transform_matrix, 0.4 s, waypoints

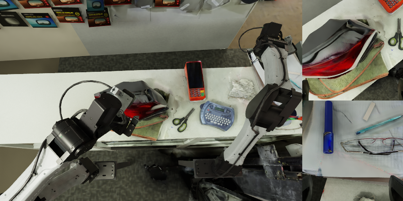R 460 -542 140, 13 -65 -75, -97 -25 5, 85. L 207 102 282, 49 -34 -80, -57 -82 -1, 98. Camera 45 4 890, 31 1 -95, -2 -100 -1
right matrix: 0.219 -0.967 0.127 0.460 -0.714 -0.248 -0.655 -0.542 0.665 0.053 -0.745 0.140; gripper: 0.085
left matrix: 0.656 -0.573 0.491 0.207 -0.463 -0.820 -0.338 0.102 0.596 -0.006 -0.803 0.282; gripper: 0.098

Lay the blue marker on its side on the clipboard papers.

right matrix: 0.159 -0.973 0.167 0.438 -0.683 -0.231 -0.693 -0.529 0.713 -0.004 -0.701 0.195; gripper: 0.098
left matrix: 0.656 -0.573 0.492 0.207 -0.463 -0.820 -0.338 0.102 0.597 -0.006 -0.803 0.282
